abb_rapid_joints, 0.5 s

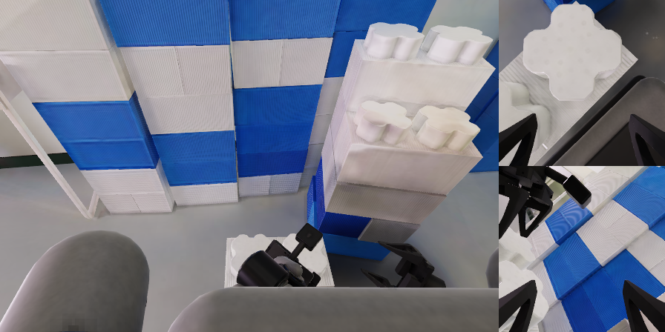R joints 27 48 5 -85 -48 -89 20, 298 -217 474, 43 88 19, 51 -41 76, 73. L joints 27 28 -49 -141 -13 72 0, 298 -44 415, 38 -37 -85, -69 -72 0, 79. Torso joints 277. Base. Camera 63 62 1013, 70 0 -72, 1 -100 0
T_ROB_R: MoveAbsJ [26.9,48.3,5.3,-85.3,-48.1,-89.4,19.7], vmax, fine, tool0;
T_ROB_R: g_MoveTo 72.7;
T_ROB_L: MoveAbsJ [26.7,28.4,-48.6,-141.4,-13.3,72.4,0.2], vmax, fine, tool0;
T_ROB_L: g_MoveTo 79.4;
Set_torso [276.6];
Set_base [0.0,0.0,0.0];

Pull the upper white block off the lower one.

T_ROB_R: g_MoveTo 72.3;
T_ROB_L: MoveAbsJ [26.5,27.7,-48.0,-138.4,-13.3,70.7,-0.5], vmax, fine, tool0;
T_ROB_L: g_MoveTo 79.9;
Set_base [2.9,2.1,0.0];
